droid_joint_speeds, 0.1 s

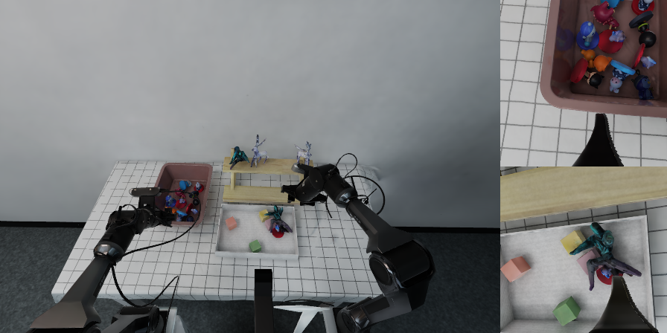R joints 20 92 -76 5 62 30, 337 -161 192, 25 16 -95, -16 -96 -21, 38. L joints 0 66 -42 1 37 -2, 291 299 184, 55 0 -83, 0 -100 0, 58. Camera -103 14 882, 66 -2 -76, -2 -100 1

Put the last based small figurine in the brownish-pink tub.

[0.04, 0.11, 0.16, 0.00, -0.21, 0.01, 0.63, -0.01, 0.00, -0.02, 0.02, 0.03, -0.02, 0.42]
